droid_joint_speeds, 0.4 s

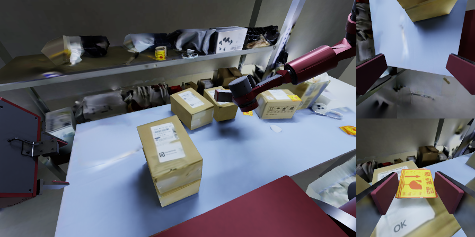R joints 20 59 -39 -110 31 83 122, 622 -504 135, 83 -40 -40, -44 -90 0, 52. L joints -85 80 61 -129 11 -30 -122, 367 157 249, 30 -25 -92, -95 -1 -31, 92. Torso joints 387. Base. Head -22 42. Camera 90 -22 556, 69 -27 -67, -37 -93 0

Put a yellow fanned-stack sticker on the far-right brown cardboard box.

[0.01, 0.02, 0.02, 0.01, 0.02, -0.05, -0.03, 0.48, 0.00, 0.00, 0.00, 0.00, 0.00, 0.00, 0.00, 0.00, 0.000, 0.000, 0.000, 0.000, 0.00, 0.00]
